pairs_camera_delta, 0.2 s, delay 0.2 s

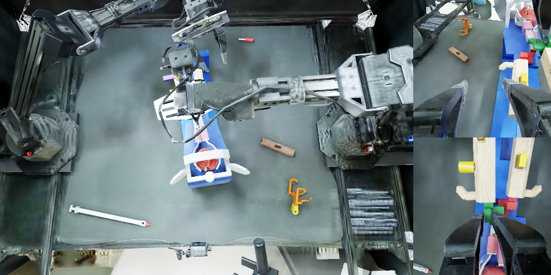R -47 -73 669, -13 -5 99, 96 -25 11, 8. L 23 -194 699, 40 90 14, -91 41 -2, 44. Camera 812, 1 -25 -97

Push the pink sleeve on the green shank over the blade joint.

R: position x=+2 y=+0 z=+10 rotation rx=+0.1 ry=+1.5 rz=-0.5 grip=-8 | L: position x=+0 y=+0 z=+0 rotation rx=+0.0 ry=+0.0 rz=+0.0 grip=+1
